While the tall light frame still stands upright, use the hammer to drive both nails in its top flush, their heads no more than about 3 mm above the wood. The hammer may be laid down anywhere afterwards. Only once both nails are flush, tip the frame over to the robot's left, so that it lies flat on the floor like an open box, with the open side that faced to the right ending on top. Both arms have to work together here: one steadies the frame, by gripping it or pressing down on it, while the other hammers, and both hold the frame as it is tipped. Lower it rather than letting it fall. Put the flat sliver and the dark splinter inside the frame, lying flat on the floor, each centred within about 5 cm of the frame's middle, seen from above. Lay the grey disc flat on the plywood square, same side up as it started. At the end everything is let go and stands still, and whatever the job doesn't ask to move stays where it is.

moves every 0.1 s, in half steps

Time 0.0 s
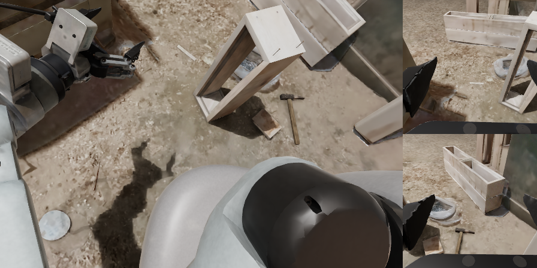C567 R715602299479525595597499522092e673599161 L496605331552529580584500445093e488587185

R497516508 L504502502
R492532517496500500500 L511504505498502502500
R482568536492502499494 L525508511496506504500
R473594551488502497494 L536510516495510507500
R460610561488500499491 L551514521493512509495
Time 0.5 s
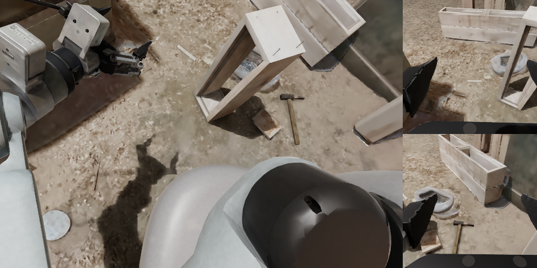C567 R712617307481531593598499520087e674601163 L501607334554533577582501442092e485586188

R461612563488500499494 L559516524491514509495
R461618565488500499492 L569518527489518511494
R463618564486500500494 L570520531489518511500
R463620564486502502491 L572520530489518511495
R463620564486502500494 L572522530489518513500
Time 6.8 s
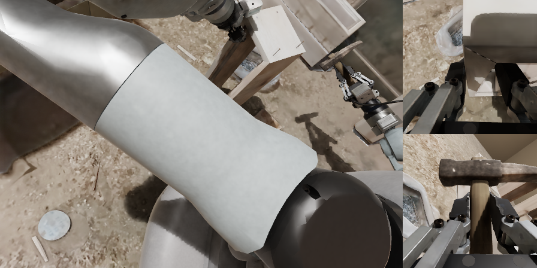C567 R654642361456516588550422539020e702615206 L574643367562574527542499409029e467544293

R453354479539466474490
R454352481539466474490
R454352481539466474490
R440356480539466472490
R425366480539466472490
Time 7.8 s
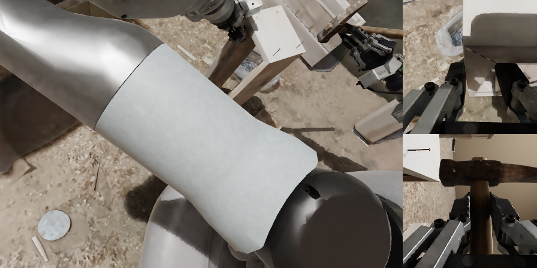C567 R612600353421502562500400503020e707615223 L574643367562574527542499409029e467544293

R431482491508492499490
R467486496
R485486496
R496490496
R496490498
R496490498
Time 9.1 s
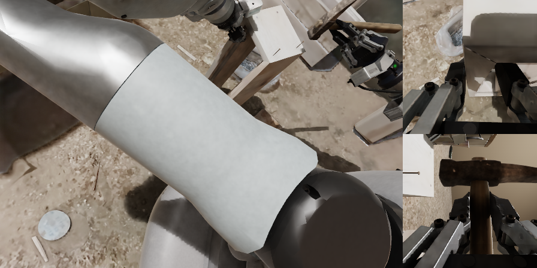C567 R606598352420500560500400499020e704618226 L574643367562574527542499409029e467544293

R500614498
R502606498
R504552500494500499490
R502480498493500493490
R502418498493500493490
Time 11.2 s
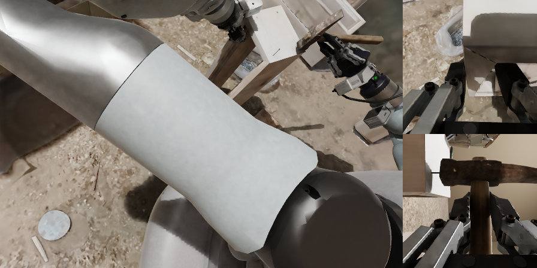C567 R606609351420496559502400497020e701621222 L574643367562574527542498409029e467544293

R500478498493500495490
R500414498493500495490
R498488496
R494584497506498501490
R496618496e486510481
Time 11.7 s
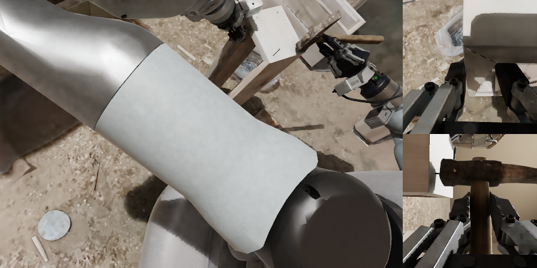C567 R606610351419498559501400497020e701620223 L574643367562574527542498409029e467544293

R502552502494502501490e504496496
R500474498495500494490
R500410498495500494490
R500486498
R494584497506498501490
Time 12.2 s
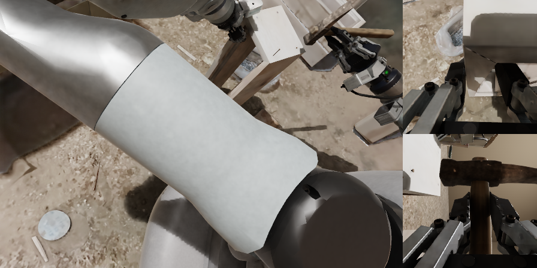C567 R607607351419499559500400497020e704618224 L574643367562574527542498409029e467544293

R496618498494500499490
R500552502494502501490e498502496
R500456498493500493490
R500372496493500493490
R483380488
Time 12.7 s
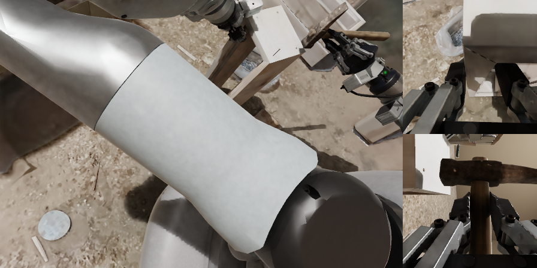C567 R607601352420502560499400502020e705617224 L574643367562574527542499409029e467544293

R461430478508498501490
R432502463
R410502453
R417494455
R440492466
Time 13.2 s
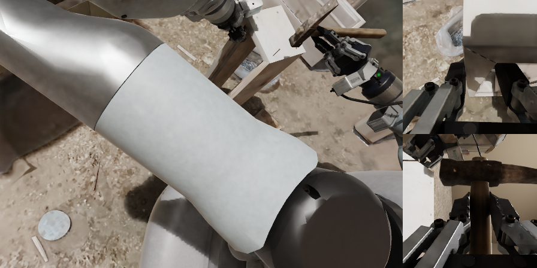C567 R592598344420501560499400500020e700621225 L574643367562574527542499409029e467544293

R472558487
R487620491
R498608500e474516467
R500550500e482512486
R500476500493500495490
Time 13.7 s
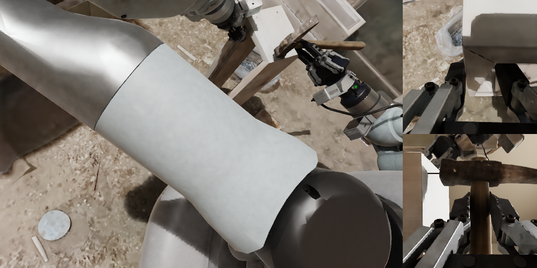C567 R589608343420496560502400497020e695624220 L574643367562574527542498409029e467544293

R500414500495500494490
R500486498
R496582496506498501490
R498618498494500499490
R500554500494500501490e484510484
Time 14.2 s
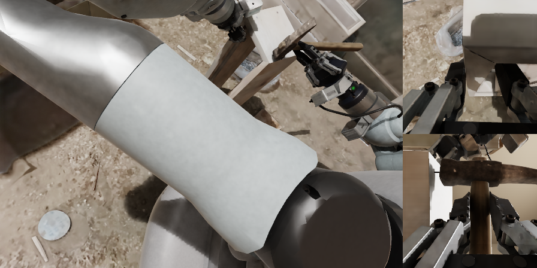C567 R589610343420497559502400497020e695625220 L574643367562574527542498409029e467544293

R498472498493500495490e495506507
R500412500493500495490
R498484498
R496582496508500501490
R498618496
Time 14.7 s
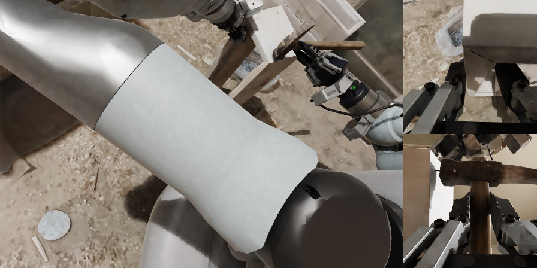C567 R589611343420498560500400497020e693626219 L574643367562574527542498409029e467544293

R500552498492500501490
R498472498494498497490
R498412498493498495490
R498484496
R496580496508500501490e472512469
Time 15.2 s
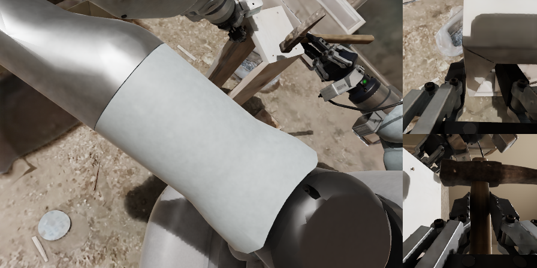C567 R589608343419499559499400497020e694626221 L574643367562574527542499409029e467544293

R496618496e474512465
R498554498492500501490
R498456496493498495490
R498372496493500495490
R515380490
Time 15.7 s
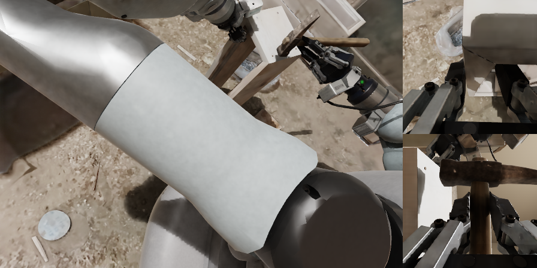C567 R590602343420501560500400502019e693626220 L574643367562574527542498409029e467544293

R527424485508498501490
R565500487
R591500484e551452448
R579498489e543454455
R556500494
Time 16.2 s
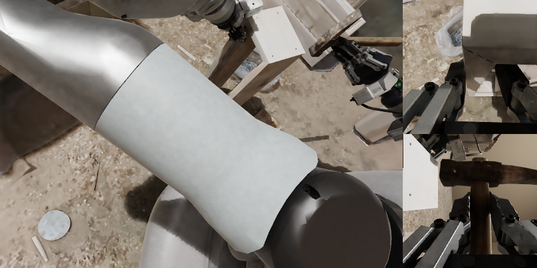C567 R606597340420501560499400501019e702617214 L574643367562574527542498409029e467544293

R526498495
R508498499
R498498498
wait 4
R518498502498500504490
R537498504496502504490
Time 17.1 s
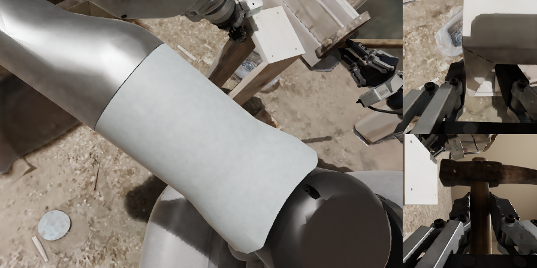C567 R610597339420500559501400501019e705614212 L574643367562574527542498409029e467544293

R586504517492510505490
R619504521489512507490
R640516529485516508490e548426465
R644524531483520510490e545428469
R630562534473526515490 L496500500
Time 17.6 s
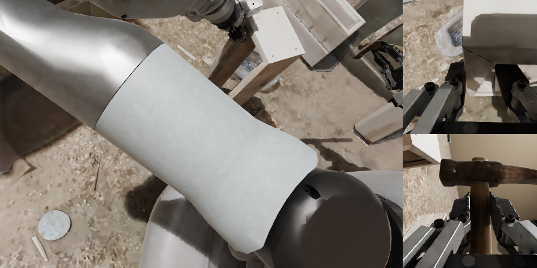C567 R639599345428500569512402513019e713602204 L574643367562574527542498409029e467544293

R615590536468530522490 L494500501500500498490
R584620533464532524490 L488498503500502496490
R562632533463536526490 L484498504
R541642528461534528490 L486498504500502498490
R535642526461534528490 L492498501500504498490
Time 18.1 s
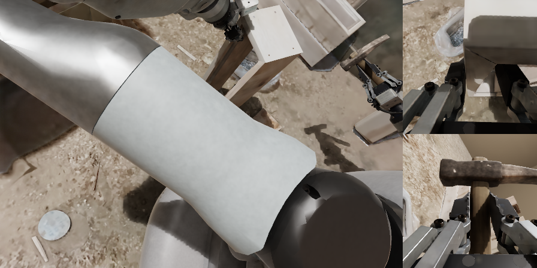C567 R657629353451511586541416534019e706608200 L572643367564573525540497408029e467544292

R535640530461534528490 L494500501500506498490
R534636531463534528490 L496500500500510500490
R534634533463534528490 L498500500500512500490
R534636531463532528490e435564527 L498500500500512500490
R534634533465532528490e431564536 L496500500500512500490
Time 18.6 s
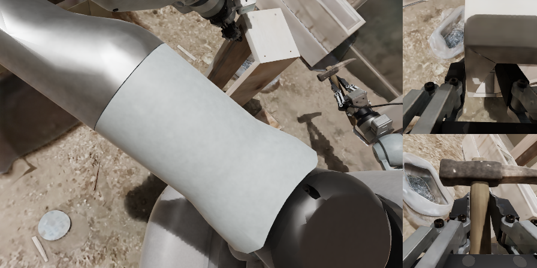C567 R666664361473532591572444541019e692622204 L572643367566572519531497405029e468543294

R536636532465536528490 L496500498500514500490
R536634534463534526490 L496500498500514500490
R532634533463534528490 L496500500500514500490
R536632534465534528490 L496500500500514500490
R536636534463534528490 L496500500500514500490
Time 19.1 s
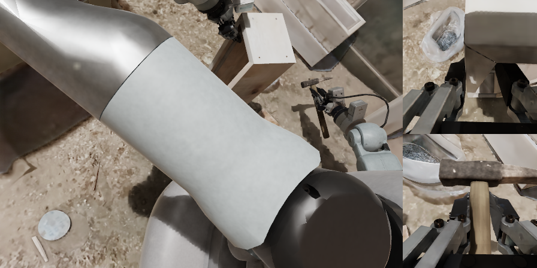C567 R675699368490557581593477527019e678633219 L571643365568572510518496402029e470543297

R538636532463532526490 L496500500502512500490
R536630534467532526490 L496500500502512500490
R527624523476524519490 L496500502500510500490
R518618516483516512490 L494500505500510502490
R509612505491506507490 L496500502500508502490
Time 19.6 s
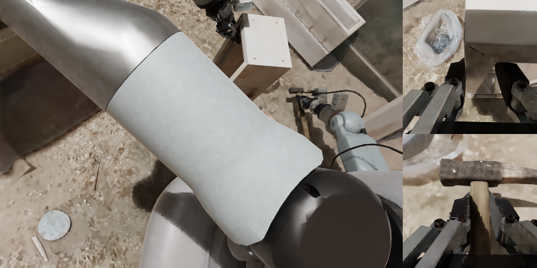C567 R681730374495572569599497510019e669637241 L571643364569572502507497400029e472542299

R504604500 L498500502500506502490
R502580496 L502500500
R499556494 L506500497502500504490
R500528500 L508500497
R500516504 L508500495
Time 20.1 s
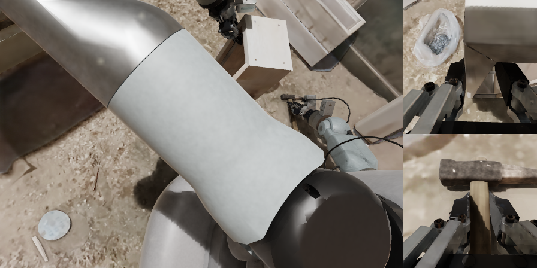C567 R682745373495573568600499509019e668636251 L573643364568573502505497400029e473542300

R500506504
R498500504e510496503
R499496506502500500521e512496501
R500496504502498498521
R500496504500498498519
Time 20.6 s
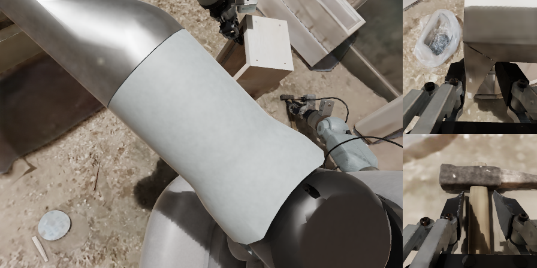C567 R681745374495573568600498509035e669635252 L573643364568573502505498400029e473542300

R502502498500498500508
hold
R502504496
hold
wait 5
R500482500
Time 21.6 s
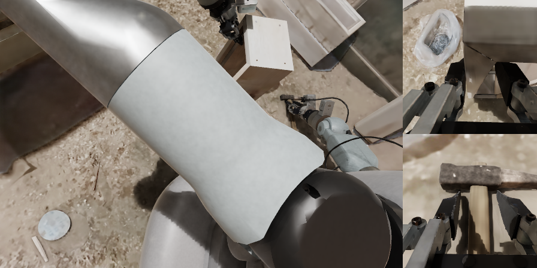C567 R681745374495573568600498509040e669635251 L573643364568573502506498400029e473542300

R500466500
R496422500500496500500
R490388499502494500500
R455376491508474503500
R419388477509454507500
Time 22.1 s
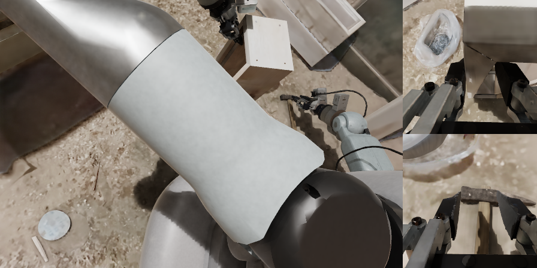C567 R678727373489572568599499517040e675636239 L573643364568573502506498400029e473542300

R405412460507444507509
R399422457507442507509
R395428455507442505511
R396430453507440505506
R397428455507440507508
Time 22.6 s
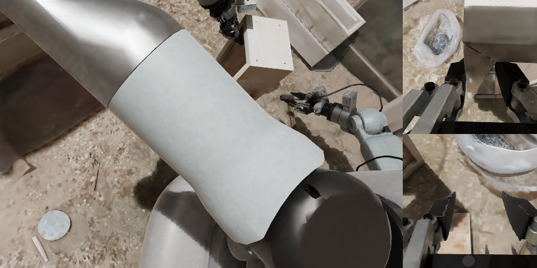C567 R649706359448566553574504567052e690628233 L573643364568573502505498400029e473542300

R401426458507442507506
R401428458509440507508
R399428457509440507506
R403428458507442505508
R399428457507440505506
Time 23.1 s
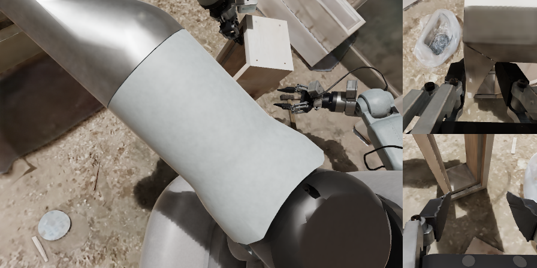C567 R624688347423559522530503595062e695624243 L573643364568573502505498400029e473542300

R403430462507444507507
R407434462507446507505
R435454473505462506505
R456470487504476504500
R483490492500488500500e507486523
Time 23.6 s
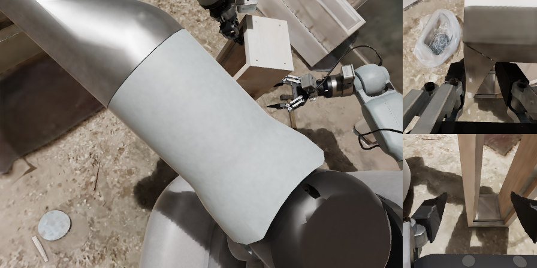C567 R607676340416555496495500600069e693622256 L573643364568573502505498400029e473542300

R494496499e511486513
R504502502
hold
hold
hold
R486510500
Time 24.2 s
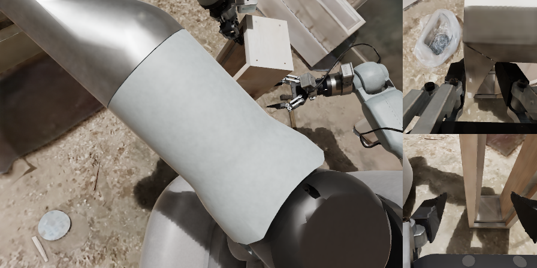C567 R606676340417555495494500600070e693621258 L573643364568573502505498400029e473542300

R472518497502500502500
R439538493
R418556487e465518510
R422552484e467516512
R442542488
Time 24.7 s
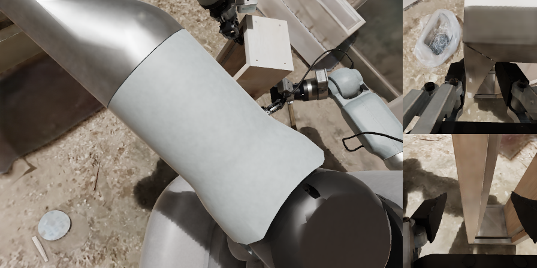C567 R592686339416555496494499600070e687624260 L573643364568573502505498400029e473542300

R466526498
R475516497
R490508497500500502460
R496504496500500502460
R498502496498500500460
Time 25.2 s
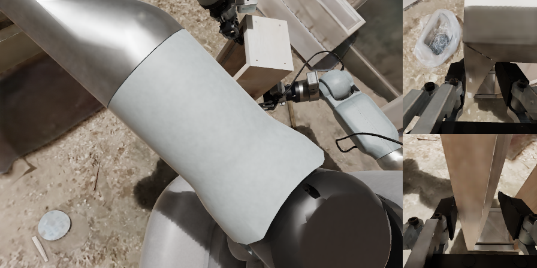C567 R588688338416554495494499600037e684626261 L573643364568573502506498400029e473542300

R498500498498500500460
R498500502500502500469
R498500504500502500470
R498500504500502500470
R498500504500502500470
hold
R498500504
R498500504
R498500504
hold
R498500504
R498500504
R498500504
R498490504 L502490500
R500480504 L502480500
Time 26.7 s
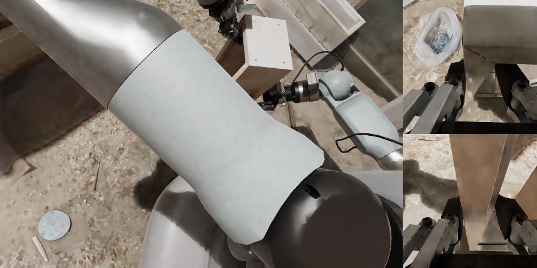C567 R588688338416555495494500600031e685626260 L572643364567574502506498400029e472541300

R506468497 L508468495
R511458495502500500490 L515456490504502496490
R523466487502500498490 L522466483503502492490
R530476483502500496490 L528478479503502490490
R537482472501500494490 L535486470501500490490
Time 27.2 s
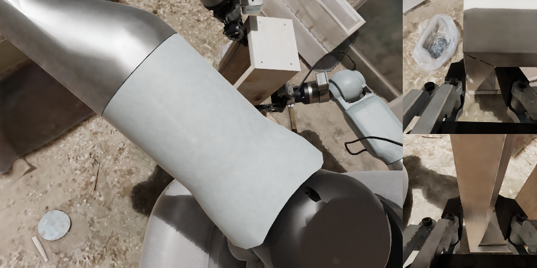C567 R593684334419558495494500600031e691623256 L575639360569572502505498400029e470541297

R539482470503500492490 L537484466501500488490
R543482467503500492490e549474471 L540486463502500486490
R545484467503500492490e549472471 L540486463502500486490
R544484465503498492490 L540488461500500486490
R542484465501498492490 L540488463500500486490
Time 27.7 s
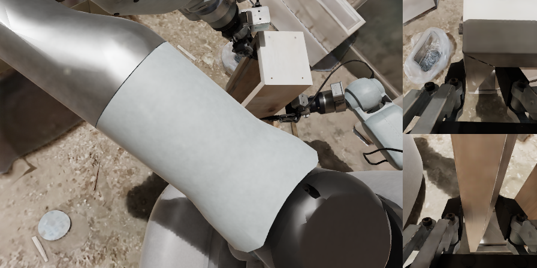C567 R605682325424565496494500600030e701618248 L583639350575566503506499400029e468544294

R539488468501500492490 L539490466501502488490
R535490470503500494490 L537490468503502488490
R528498477504500496490 L531498474503500490490
R522506481502498496490 L526504479501500490490
R511508489 L517506488501500494490
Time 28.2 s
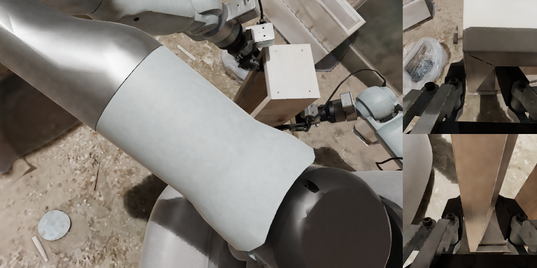C567 R613683319428570496494499600030e707614242 L589641344579561504506499400029e468546294

R504506496 L511504495
L510498499
L508494499
R498494502 L506490501
R496494502 L506490501
R496494502 L506490501
R498494502 L506490501
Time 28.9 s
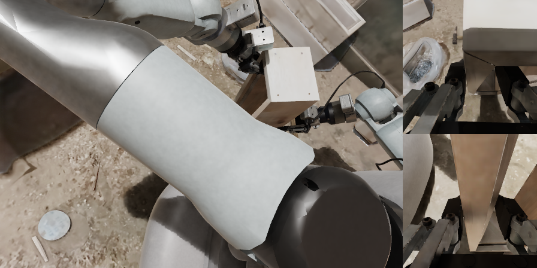C567 R614684318429570496494499600030e707614242 L589642343580560504506499400029e468547295

R498494500 L506492501
R498496500 L504492502
R498498500 L504494500
L502496500
hold
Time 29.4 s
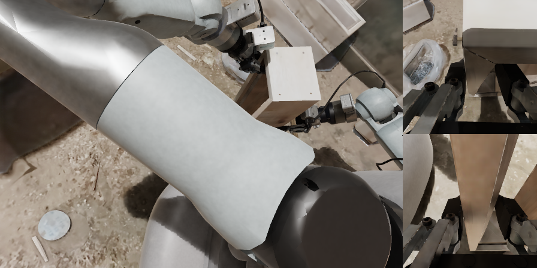C567 R614684318428569496494499600030e707614242 L590642343580560504505499400029e468547295

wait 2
R498502500 L502502500
R500506500 L500506500
R496510500 L492512499500500498490
R492512501 L482516498500500496490
R482508498 L461518494499500494490
R474504497 L447520494499500492490
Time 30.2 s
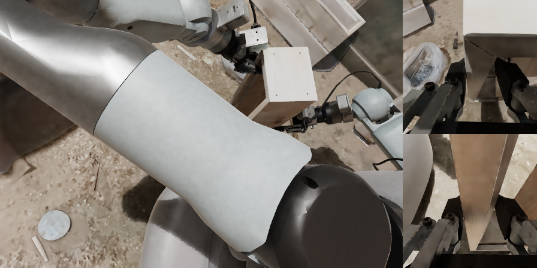C567 R610685318428569496494499600031e706615242 L586642343583555504505500400029e466549292

R468502498502500502490 L433524493499500490490
R463502496 L425528492501500488490
R459504494 L419534491501500488490
R457504495500500502490 L417538491499498488490
R459506494 L419540493499498488490
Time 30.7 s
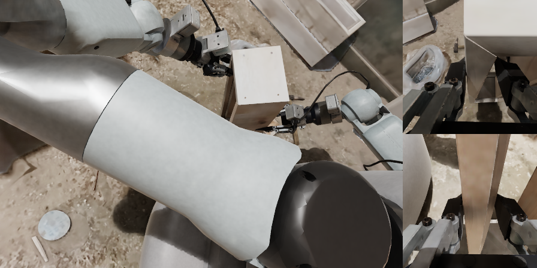C567 R600684317426567496493498600030e702619243 L570646341590543504504501400029e462552285

R459506496 L421542493499498490490
R465508496500500500490 L429542494499498492490
R470510497502500502490 L435544495497498494490
R480510498 L451538497
R488512499 L465534496496498502490
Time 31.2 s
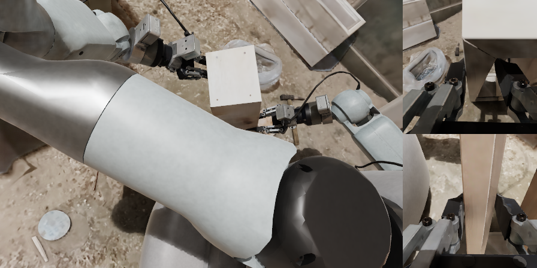C567 R592684316425566497493497600030e699621244 L558650340594533505504502400029e462556285

R496512498 L479528494
R500510500 L485526496496500504490
R504510500 L487524495497500506490
R504510500 L489524495497498506490e497508494
R504510500 L489524495497498506490e497508494
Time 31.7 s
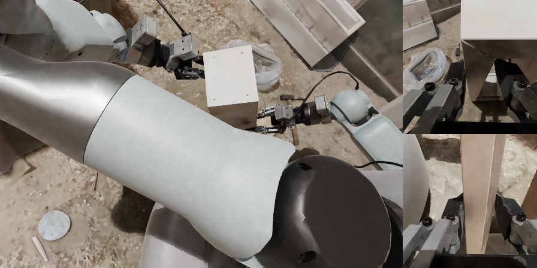C567 R591684316424565497493497600030e698622245 L557650340594533505504503400029e462556285

R504510500 L489524495494498505490
R504510500 L489524495494498505490
R504510500 L489524493495500507490
R504510500 L489524495497500506490
R504508500 L489524495497498506523
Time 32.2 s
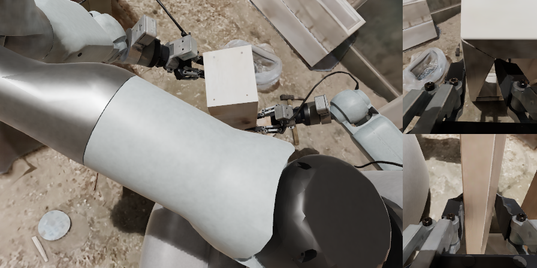C567 R591684316424565497493497600030e698622245 L557650340594532505504503400029e462557284

R504508500 L489524493497498506523
R504510500 L489524493495500507521
R506508501 L487520495496500504509
R508506501 L490514499
R506506501 L494508501
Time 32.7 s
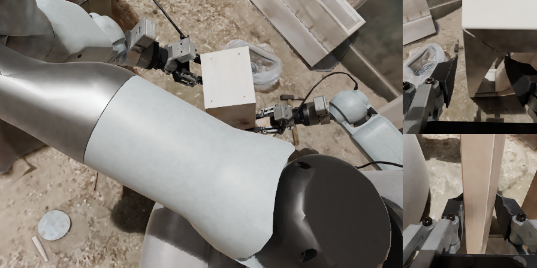C567 R590685316424565497493497600030e698622245 L556653340594534505504501400050e462557284

R506506501 L498504498
R506506501
R506506501 L480498498498498504500
R506506501 L461494496499498506500
R506506501 L433464493490506517500
R506506501 L416436489479514528500
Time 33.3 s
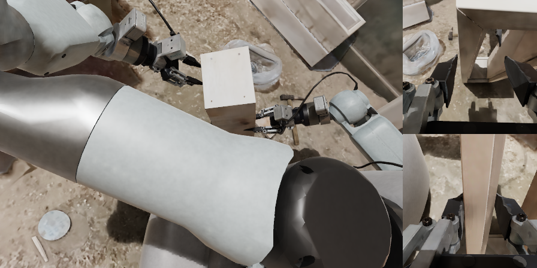C567 R590685316424565497493497600030e698622245 L545650337589545499502494400050e459554278

R506506501 L424400502476518535500
R506506501 L442386500472524539500
R506506501 L491378507479522545500
R506506501 L527382511485520548500
R506506501 L587402507499516542500
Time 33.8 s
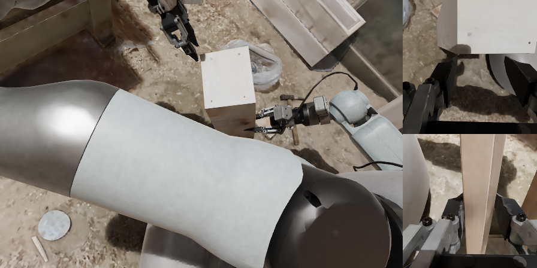C567 R590685316424565497493497600030e698622245 L539625337563573474494471405050e459546276

R506506501 L622426509510510537500
R506506501 L636442497512510535500
R506506501 L637444499512510535500
R506506501 L619462501515506543500
R506506501 L597484504518504550500e677268575
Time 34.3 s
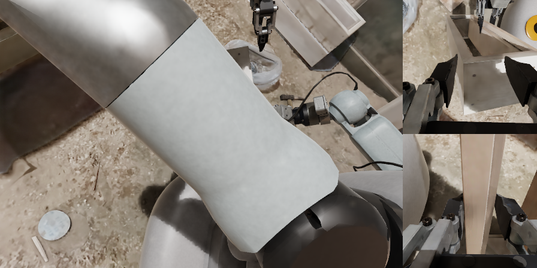C567 R590685316424565497493497600030e698622245 L571612340533592480499479402050e479523296

R506506501 L542520501517500561506
R506506501 L504546504519496564506
R506506501 L490558501517494561508e757370498
R506506501 L488556501516496559506e772416484
R506506501 L487542505513496545505
